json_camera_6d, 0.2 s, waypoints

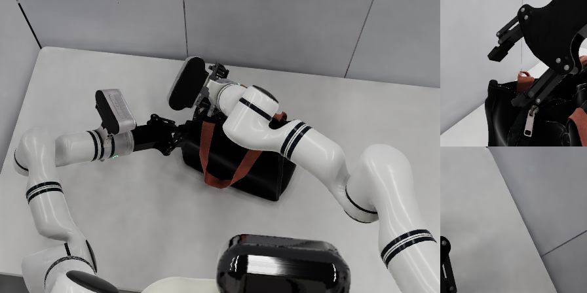R -27 -130 1174, -24 -23 94, 45 -89 -10, 60. L -80 -32 1187, 77 -15 62, 46 80 -38, 7. Camera 1224, 0 -43 -90
{"right": {"position": [-0.027, -0.130, 1.174], "rotation": [-0.858, -0.401, -0.320, 0.453, -0.886, -0.104], "gripper": 0.060}, "left": {"position": [-0.080, -0.032, 1.187], "rotation": [0.445, -0.577, -0.684, 0.463, 0.803, -0.376], "gripper": 0.007}}

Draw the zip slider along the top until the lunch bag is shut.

{"right": {"position": [-0.021, -0.126, 1.182], "rotation": [-0.853, -0.425, -0.303, 0.475, -0.873, -0.113], "gripper": 0.060}, "left": {"position": [-0.080, -0.032, 1.187], "rotation": [0.446, -0.577, -0.684, 0.462, 0.803, -0.376], "gripper": 0.000}}
